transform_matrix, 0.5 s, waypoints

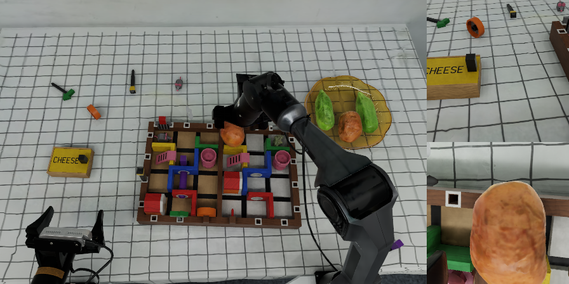R 392 -87 120, 18 15 -97, 1 -99 -15, 78. L 172 281 132, 93 -8 -37, -11 -99 -5, 102. Camera 0 -2 866, 42 -3 -91, -4 -100 2
right matrix: 0.984 0.008 0.177 0.392 -0.019 -0.989 0.148 -0.087 0.176 -0.149 -0.973 0.120; gripper: 0.078
left matrix: 0.361 -0.107 0.927 0.172 -0.088 -0.993 -0.081 0.281 0.929 -0.053 -0.367 0.132; gripper: 0.102

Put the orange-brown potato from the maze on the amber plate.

right matrix: 0.984 0.002 0.175 0.394 -0.023 -0.989 0.144 -0.087 0.174 -0.145 -0.974 0.094; gripper: 0.079
left matrix: 0.360 -0.107 0.927 0.172 -0.088 -0.993 -0.081 0.281 0.929 -0.052 -0.367 0.132
